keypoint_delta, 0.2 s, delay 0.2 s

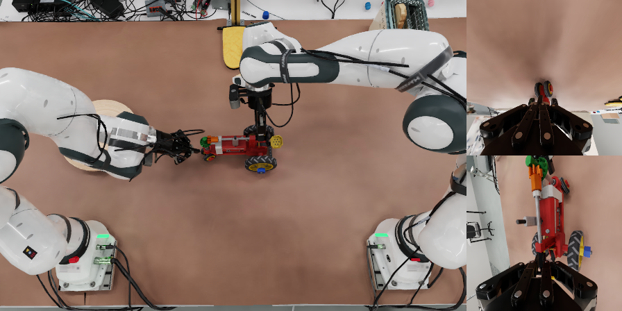R 82 890 407, 7 83 -56, -1 56 83, 12. L -147 972 388, 74 67 5, -7 -1 100, 0. Camera 1045, -1 93 36, 100 1 0

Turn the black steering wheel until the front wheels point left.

R494506504493497499492485478
